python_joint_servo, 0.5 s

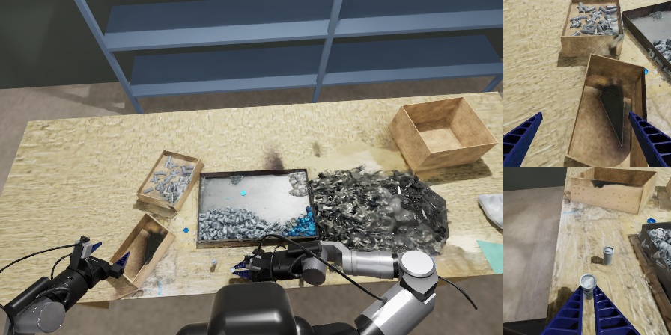R joints -63 -75 76 -135 -100 13 -124, 253 31 53, 5 91 -42, 100 -8 -4, 13. L joints 46 66 58 -123 109 51 117, 335 414 133, 74 -32 -59, -38 -93 2, 103. Camera 62 -37 1105, 48 -1 -88, -7 -100 -2
right.servo_j([-1.093, -1.312, 1.321, -2.349, -1.747, 0.233, -2.161])
right.gripper.move(0.013)
left.servo_j([0.810, 1.153, 1.013, -2.147, 1.905, 0.890, 2.046])
left.gripper.move(0.103)

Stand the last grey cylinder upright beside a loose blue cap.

right.servo_j([-0.995, -1.270, 1.293, -2.312, -1.779, 0.200, -2.305])
right.gripper.move(0.009)
